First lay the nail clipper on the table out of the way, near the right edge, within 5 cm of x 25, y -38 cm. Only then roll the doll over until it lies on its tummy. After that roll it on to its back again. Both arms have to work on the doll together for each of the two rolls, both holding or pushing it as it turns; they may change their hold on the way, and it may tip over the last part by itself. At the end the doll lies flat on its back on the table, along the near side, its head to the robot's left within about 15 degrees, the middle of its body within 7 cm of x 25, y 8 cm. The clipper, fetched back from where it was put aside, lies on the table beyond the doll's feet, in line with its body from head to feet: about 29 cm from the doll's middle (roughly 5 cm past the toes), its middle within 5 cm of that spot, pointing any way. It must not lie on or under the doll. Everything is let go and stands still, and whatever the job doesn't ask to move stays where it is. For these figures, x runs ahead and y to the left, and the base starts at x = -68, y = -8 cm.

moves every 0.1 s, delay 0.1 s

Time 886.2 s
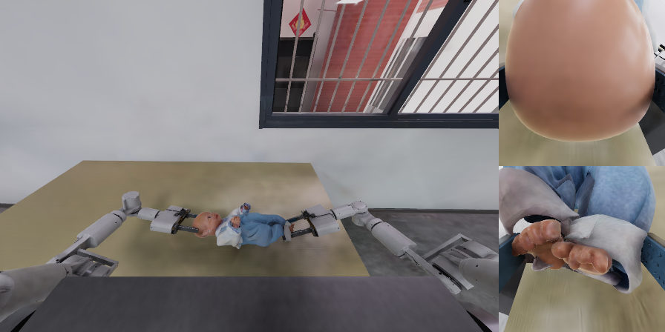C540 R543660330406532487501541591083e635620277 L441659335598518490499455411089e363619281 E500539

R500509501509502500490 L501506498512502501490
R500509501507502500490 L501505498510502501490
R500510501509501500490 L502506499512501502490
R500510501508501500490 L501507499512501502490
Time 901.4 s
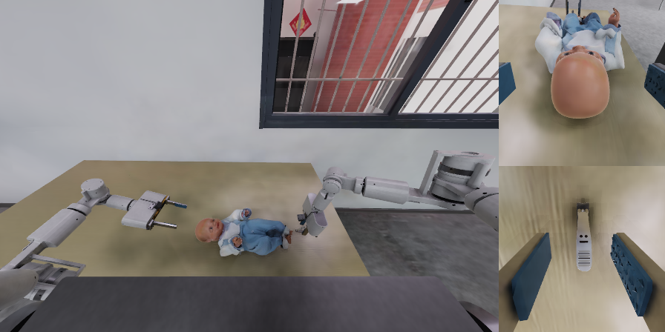C540 R566674337492600501508500600044e632572310 L421643336594533495496494400094e346611274 E500539

R520457501
R528462501
R532464501
R533464501
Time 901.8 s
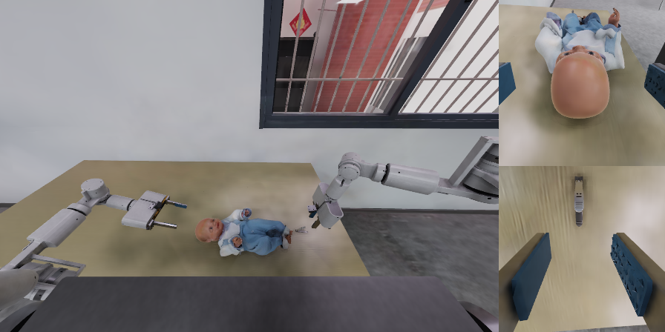C540 R575657338492600501509500600044e641562307 L421643336594533494496494400094e346611274 E500539

R533464501
R533464501
R519479501
R506495500
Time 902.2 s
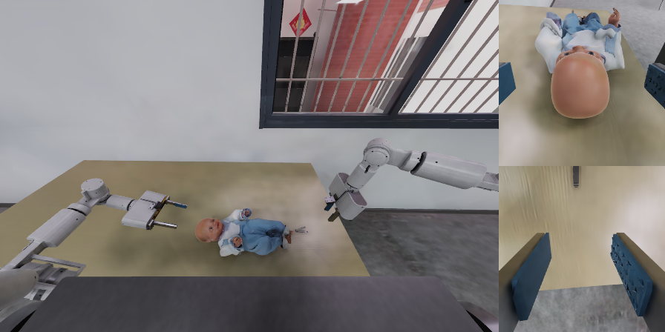C540 R588642338492600501509499600044e650554300 L421643336594533494496494400094e346611274 E500539

hold
hold
hold
hold
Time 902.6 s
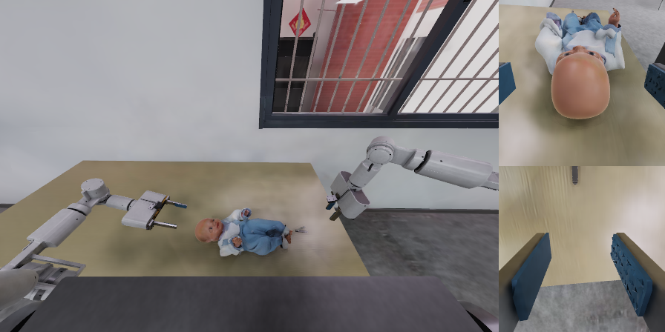C540 R589642338491600502509499600044e651553300 L421643336594533495496494400094e346611274 E500539

hold
hold
hold
hold
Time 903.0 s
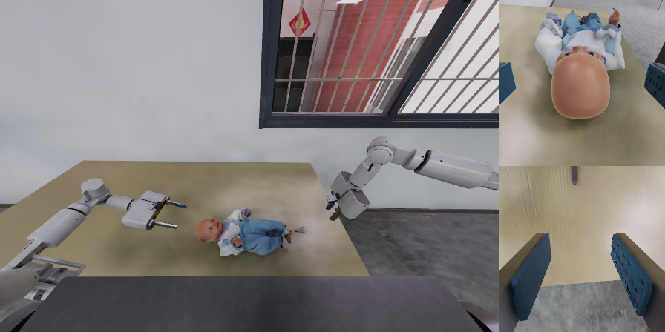C540 R589642338491600502509499600044e651553300 L421643336594533494496494400094e346611274 E500539

hold
hold
hold
hold
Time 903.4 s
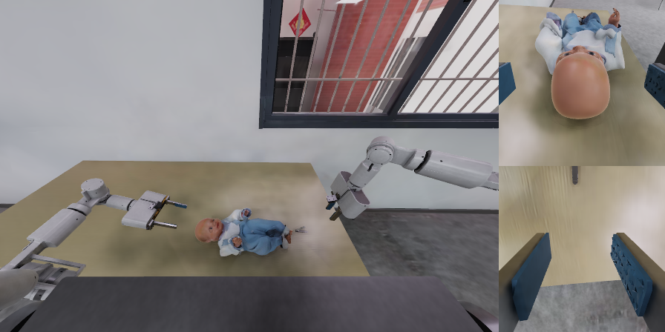C540 R589642338491600502509499600044e651553300 L421643336594533494496494400094e346611274 E500539

hold
hold
